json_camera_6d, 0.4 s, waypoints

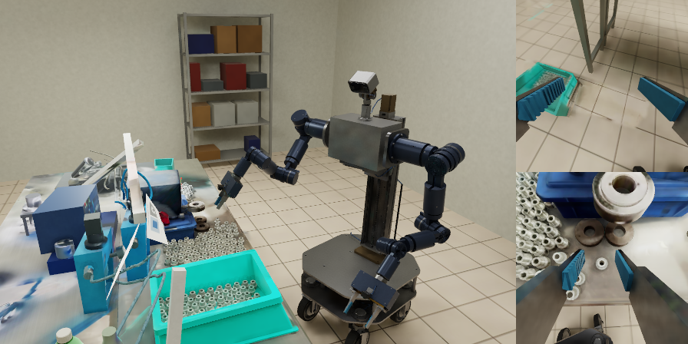R -195 160 1899, -54 83 13, -30 -33 89, 39. L 369 541 1449, -59 78 -21, -63 -28 72, 92. Base. Camera 904, 0 -94 -34
{"right": {"position": [-0.195, 0.160, 1.899], "rotation": [-0.784, -0.450, -0.428, -0.299, -0.332, 0.895], "gripper": 0.039}, "left": {"position": [0.369, 0.541, 1.449], "rotation": [-0.505, -0.555, -0.661, -0.631, -0.285, 0.721], "gripper": 0.092}, "base": [0.000, 0.000, 0.000]}

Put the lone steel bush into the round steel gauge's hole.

{"right": {"position": [-0.200, 0.223, 1.924], "rotation": [-0.783, -0.449, -0.431, -0.300, -0.335, 0.893], "gripper": 0.038}, "left": {"position": [0.369, 0.541, 1.449], "rotation": [-0.504, -0.554, -0.662, -0.632, -0.286, 0.720], "gripper": 0.092}, "base": [0.000, 0.000, 0.000]}
